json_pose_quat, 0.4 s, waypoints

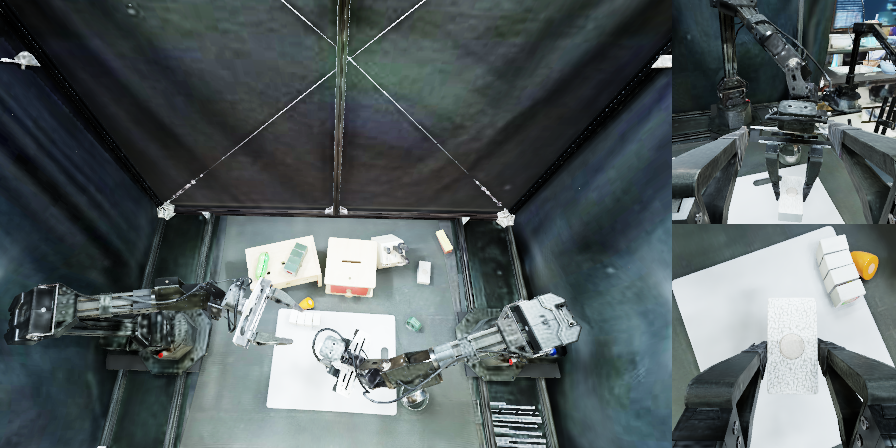R -57 5 142, 26 58 -77, 92 -38 2, 35. L -15 88 324, -28 -96 5, -96 29 6, 61. Camera -168 8 1128, 45 -1 -89, 2 -100 2
{"right": {"position": [-0.057, 0.005, 0.142], "rotation": [0.179, -0.782, -0.525, -0.284], "gripper": 0.035}, "left": {"position": [-0.015, 0.088, 0.324], "rotation": [0.592, 0.429, -0.541, 0.416], "gripper": 0.061}}

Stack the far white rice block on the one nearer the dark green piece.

{"right": {"position": [0.024, -0.127, 0.170], "rotation": [0.239, -0.673, -0.654, -0.250], "gripper": 0.024}, "left": {"position": [-0.015, 0.088, 0.323]}}
